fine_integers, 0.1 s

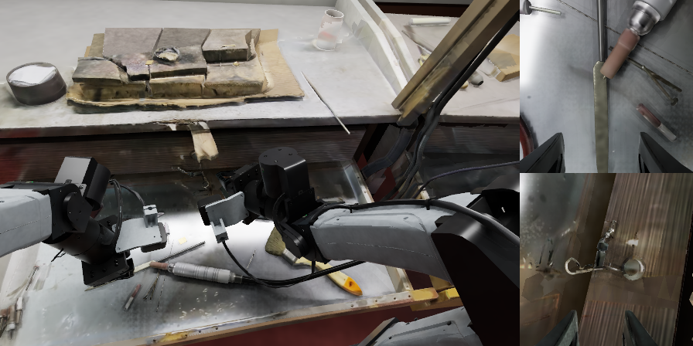R 359 -46 134, 70 52 -49, 46 20 87, 30. L 256 156 59, 2 -16 -99, -97 -23 2, 47. Camera 46 -5 615, 55 -20 -81, -21 -97 10
35871,-4581,13405,12093,20839,12942,3020,25577,15583,5941,23732,-18708,1775,4694

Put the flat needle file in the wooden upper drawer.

35817,-3929,12764,11427,21098,12819,2996,25568,15586,5941,23732,-18706,1769,4659
